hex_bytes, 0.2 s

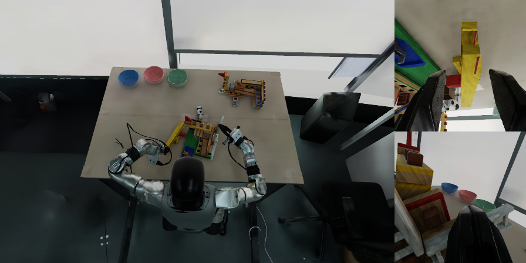R 131 915 532, -75 -17 64, 66 -23 71, 0. L -151 1061 477, 23 88 41, -88 1 47, 42. Camera 1139, 2 88 48, 100 -2 0

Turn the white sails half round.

7D4819807800800800FFF8008008008008008007ED
